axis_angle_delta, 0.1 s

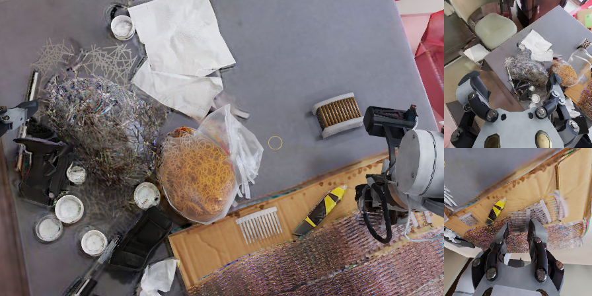R 396 -200 51, 0 12 -99, 3 -99 -12, 39. L 461 339 247, 80 -23 -56, -28 -96 -1, 120. Camera 186 12 1052, 26 3 -96, 11 -99 0

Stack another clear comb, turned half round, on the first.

right position: -1.6 5.6 0.4; rotation: -0.09 0.02 -1.00 22.9; gripper: 2.5
